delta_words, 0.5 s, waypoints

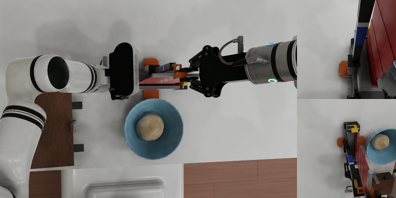R 206 584 40, -50 86 -5, 1 -6 -100, 11. L 127 809 37, 54 84 1, 2 0 -100, 44. Camera 854, 22 98 -1, 98 -22 0

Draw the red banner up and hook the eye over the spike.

R left 2 away 7 tipnear 2 ccw 1 close 11 L left 1 down 1 near 1 tipaway 0 close 44
